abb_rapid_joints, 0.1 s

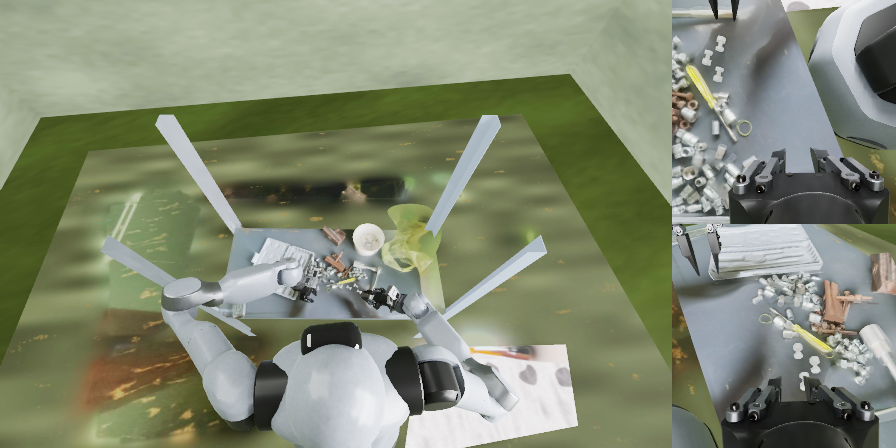R joints -75 50 10 98 9 -17 -36, 359 -139 64, 41 59 -69, 82 -57 0, 26. L joints -7 -49 77 -97 -11 27 47, 355 80 100, -10 -22 -97, -91 41 0, 29. Camera -5 -11 1400, 49 -3 -87, -9 -100 -2
T_ROB_R: MoveAbsJ [-75.3,49.8,9.7,97.5,8.7,-17.0,-36.2], vmax, fine, tool0;
T_ROB_R: g_MoveTo 25.7;
T_ROB_L: MoveAbsJ [-7.3,-49.4,77.2,-96.7,-10.5,26.7,47.1], vmax, fine, tool0;
T_ROB_L: g_MoveTo 28.9;

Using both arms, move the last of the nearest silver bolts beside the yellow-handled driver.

T_ROB_R: MoveAbsJ [-79.1,47.7,11.9,103.2,9.9,-19.0,-35.4], vmax, fine, tool0;
T_ROB_R: g_MoveTo 27.2;
T_ROB_L: g_MoveTo 30.1;
